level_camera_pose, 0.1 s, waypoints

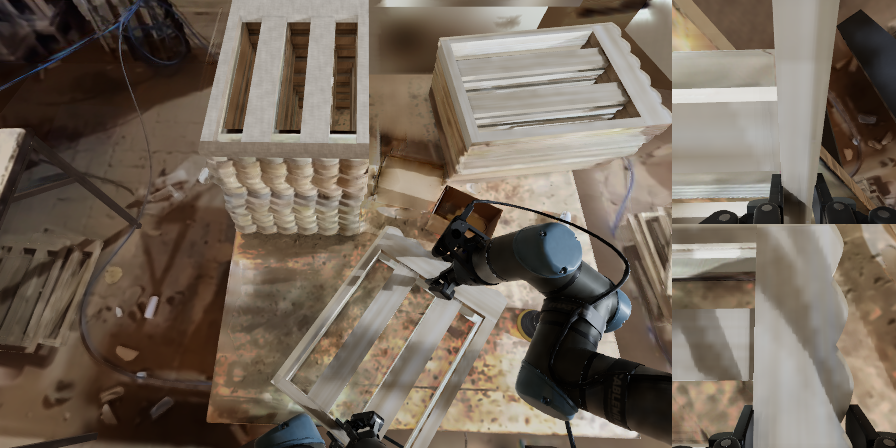R 205 771 237, -28 94 21, 59 0 80, 62. L -13 767 -65, -39 87 30, -60 1 -80, 21. Camera 832, -2 91 41, 100 2 0
R551693309472594521559500580062 L497692234461587530440501420021

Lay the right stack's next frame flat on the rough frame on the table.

R551697309473594521559500581021 L497696234460587530440500420000
